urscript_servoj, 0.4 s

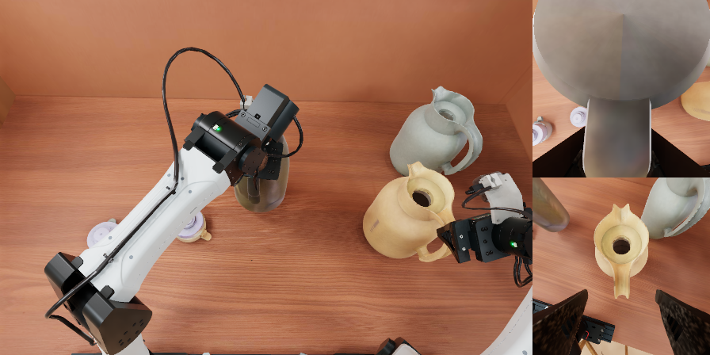R joints -43 75 83 -82 -26 -56, 229 -364 270, 49 14 -86, 28 -96 0, 93. L joints -39 106 114 -71 -14 -26, 364 16 274, 50 -8 -86, -16 -99 0, 28. Camera 0 7 840, 50 -2 -87, 0 -100 2
servoj([-0.7502, 1.3046, 1.4563, -1.4396, -0.4609, -0.9694]) # right
rq_move(4) # right
servoj([-0.6736, 1.8431, 1.9883, -1.2464, -0.2498, -0.4468]) # left
rq_move(180) # left

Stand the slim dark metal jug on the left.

rq_move(0) # right
servoj([-0.5004, 1.8434, 2.0106, -1.2615, -0.2188, -0.3855]) # left
rq_move(252) # left
